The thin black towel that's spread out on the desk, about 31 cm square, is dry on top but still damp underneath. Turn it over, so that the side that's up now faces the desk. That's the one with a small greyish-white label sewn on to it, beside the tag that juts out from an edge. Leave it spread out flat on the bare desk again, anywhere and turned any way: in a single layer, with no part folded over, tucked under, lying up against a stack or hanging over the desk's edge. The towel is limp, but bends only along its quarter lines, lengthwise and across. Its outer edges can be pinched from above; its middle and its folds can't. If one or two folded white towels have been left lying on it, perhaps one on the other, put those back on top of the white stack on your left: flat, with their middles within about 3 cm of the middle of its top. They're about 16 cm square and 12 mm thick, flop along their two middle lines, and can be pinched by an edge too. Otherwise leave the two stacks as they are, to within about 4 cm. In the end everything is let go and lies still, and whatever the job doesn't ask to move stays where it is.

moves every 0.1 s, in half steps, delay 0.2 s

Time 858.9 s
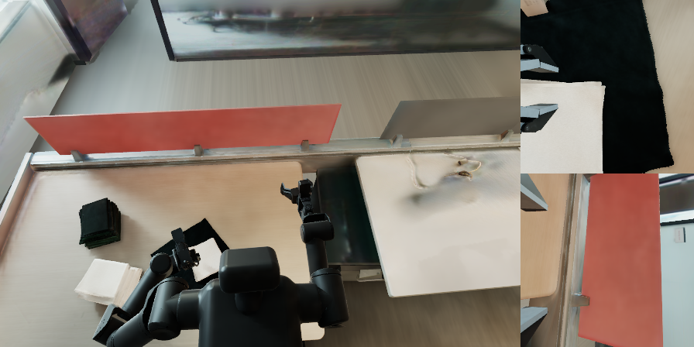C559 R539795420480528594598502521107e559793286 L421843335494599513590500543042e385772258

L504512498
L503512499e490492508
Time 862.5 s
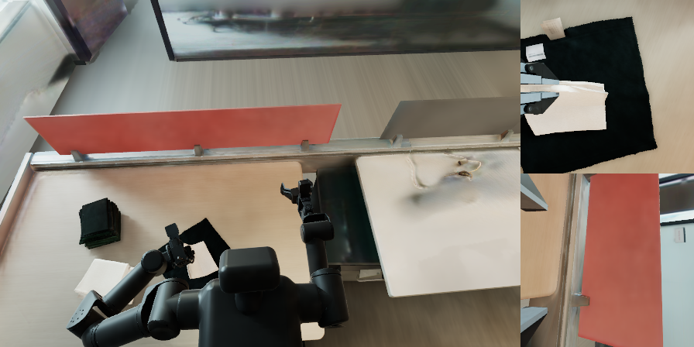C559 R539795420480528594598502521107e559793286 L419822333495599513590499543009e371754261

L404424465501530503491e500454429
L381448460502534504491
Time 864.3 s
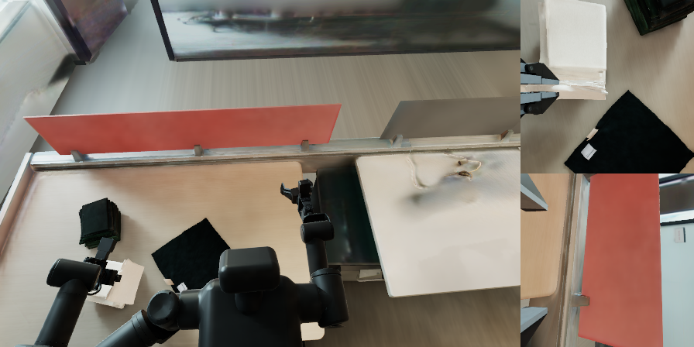C559 R539795420480528594598502521107e559793286 L360799308503599514599499483009e373719231

hold
hold
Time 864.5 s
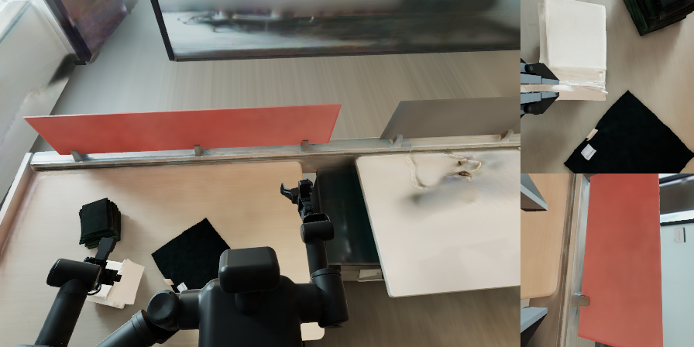C559 R539795420480528594598502521107e559793286 L360799309503599514599499483009e373719231

hold
hold
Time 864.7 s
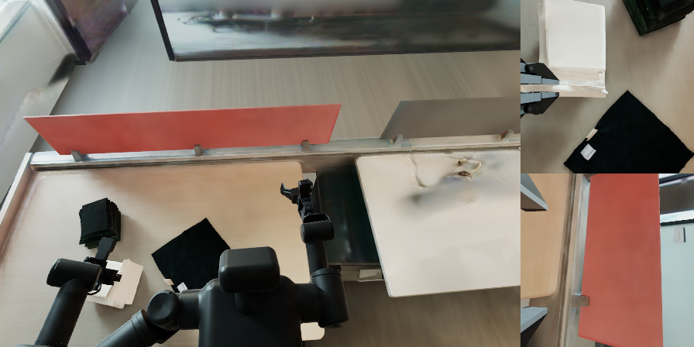C559 R539795420480528594598502521107e559793286 L360799309503599514599499483009e373719231

hold
hold
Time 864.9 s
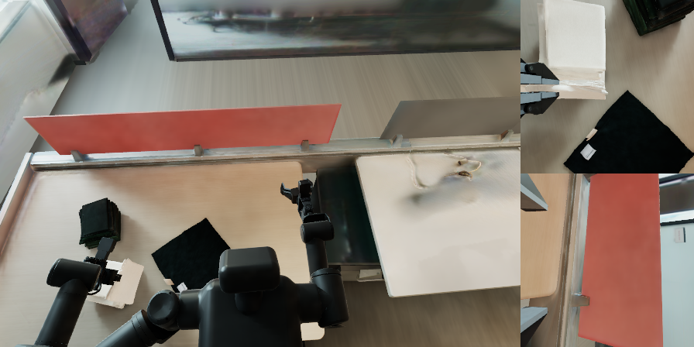C559 R539795420480528594598502521107e559793286 L360799309503599514599499483009e373719231

hold
hold
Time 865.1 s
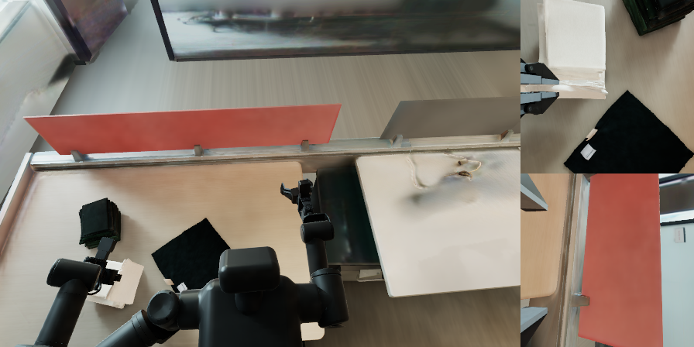C559 R539795420480528594598502521107e559793286 L360799309503599514599499483009e373719231

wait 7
L481494507
L463488514
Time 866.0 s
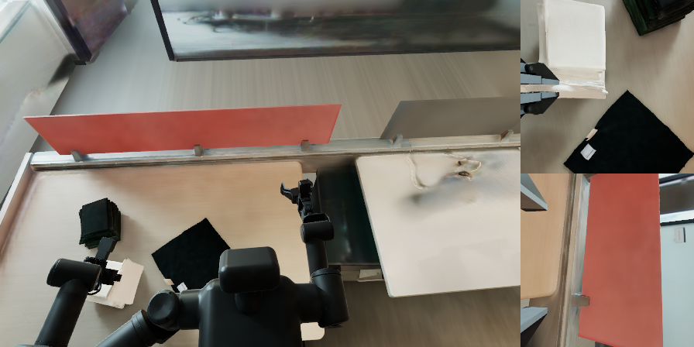C559 R539795420480528594598502521107e559793286 L360799309503599514599500483009e373719232

L443484518
L436484519
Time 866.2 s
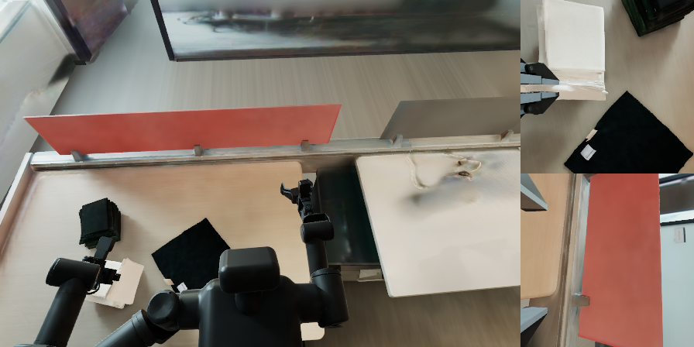C559 R539795420480528594598502521107e559793286 L359798309503599514598499483009e373718232

L436492514
L442498508
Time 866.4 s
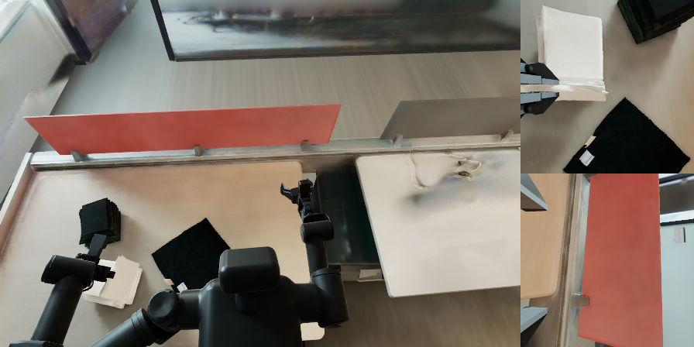C559 R539795420480528594598502521107e559793286 L352796312503599514598499482009e371716234

L446506506
L446510506
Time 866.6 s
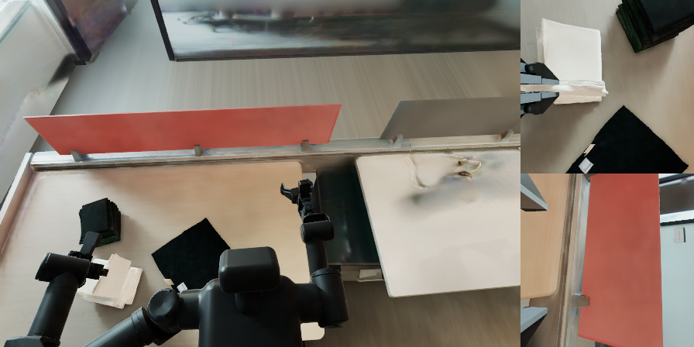C559 R539795420480528594598502521107e559793286 L346795313503599514598499482009e370715237

L447524504
L447534502
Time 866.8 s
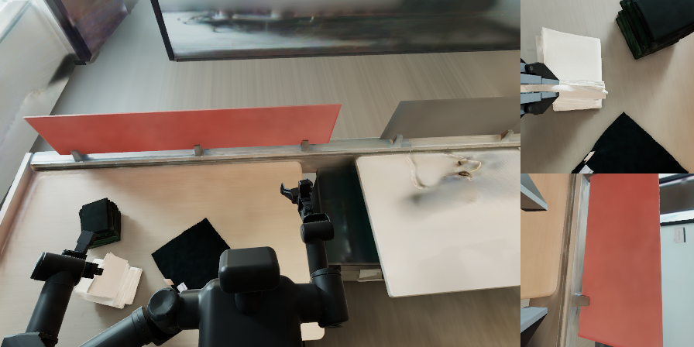C559 R539795420480528594598502521107e559793286 L341796314503599515598500482009e369714239

L445548501
L445554501
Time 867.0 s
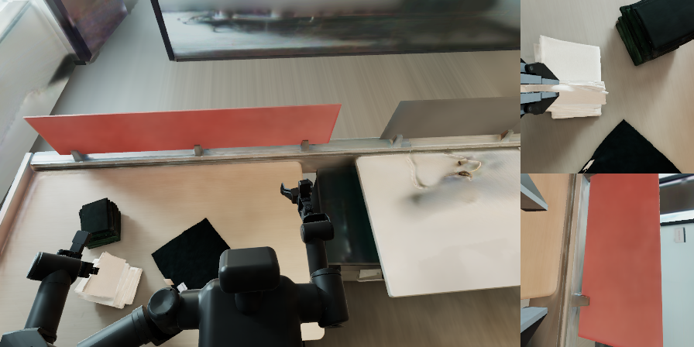C559 R539795420480528594598502521107e559793286 L335798315503599515598500482009e368714241

L446560499
L445562501
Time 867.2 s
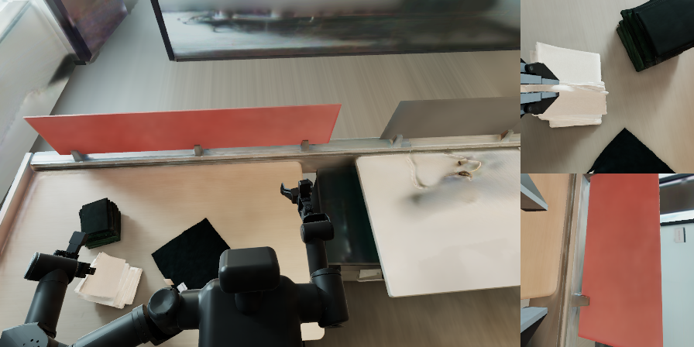C559 R539795420480528594598502521107e559793286 L330802316503599515598500482009e367715244

L448564500
L451564499
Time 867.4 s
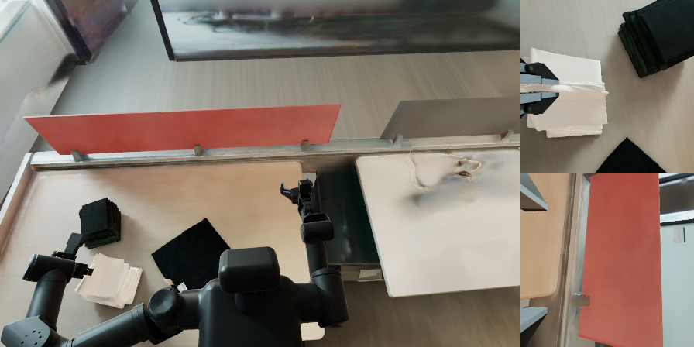C559 R539795420480528594598502521107e559793286 L324808316503599515598500482009e365717248

L456558498
L461552499
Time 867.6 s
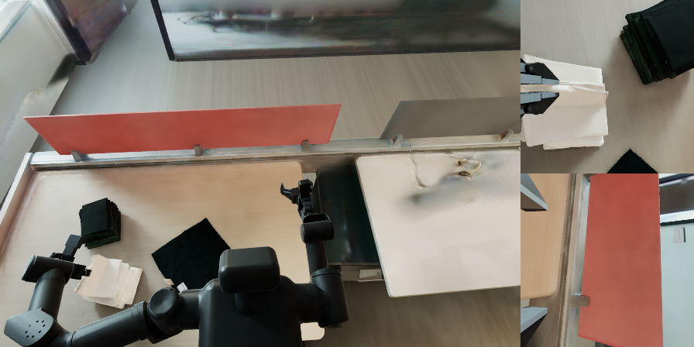C559 R539795420480528594598502521107e559793286 L319814317503599515598500482009e364719253

L469540500
L477532499
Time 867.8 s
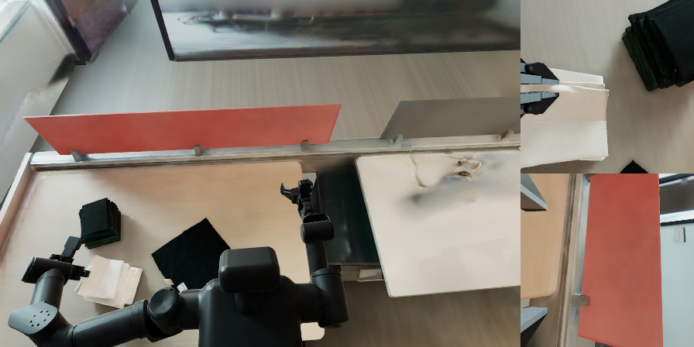C559 R539795420480528594598502521107e559793286 L315820317503599515598499482009e363721257

L488518497
L493506496
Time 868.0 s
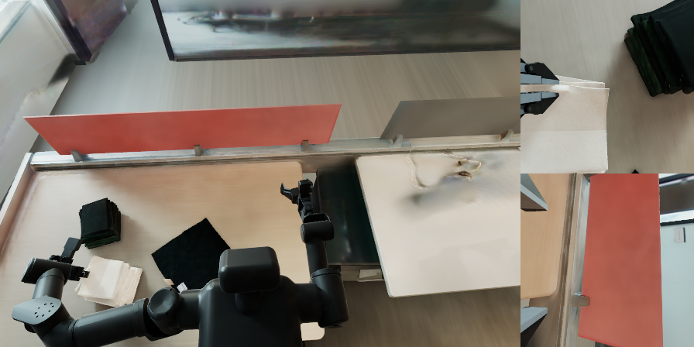C559 R539795420480528594598502521107e559793286 L313824317503599515598499482009e362723261

L497502498
hold
